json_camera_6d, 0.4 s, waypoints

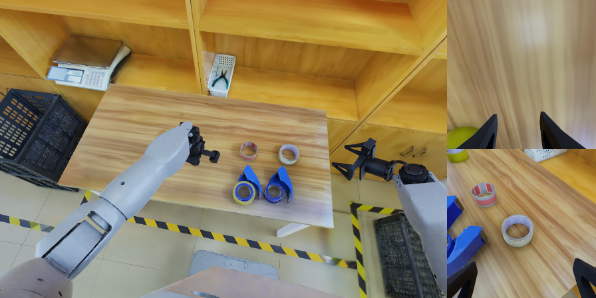R 434 26 812, -64 -29 71, 68 -66 34, 90. L -117 45 927, 0 46 89, -30 84 -44, 39. Base. Head 11 63. Camera 947, 0 -46 -89
{"right": {"position": [0.434, 0.026, 0.812], "rotation": [-0.368, -0.696, -0.616, 0.675, -0.656, 0.338], "gripper": 0.090}, "left": {"position": [-0.117, 0.045, 0.927], "rotation": [0.952, 0.268, -0.145, -0.305, 0.845, -0.440], "gripper": 0.039}, "base": [0.000, 0.000, 0.000], "head": [0.200, 1.103]}

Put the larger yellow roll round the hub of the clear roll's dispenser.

{"right": {"position": [0.434, 0.026, 0.812], "rotation": [-0.369, -0.696, -0.616, 0.676, -0.656, 0.337], "gripper": 0.090}, "left": {"position": [-0.244, -0.034, 0.978], "rotation": [0.953, 0.270, -0.139, -0.304, 0.844, -0.442], "gripper": 0.040}, "base": [0.000, 0.000, 0.000], "head": [0.200, 1.105]}
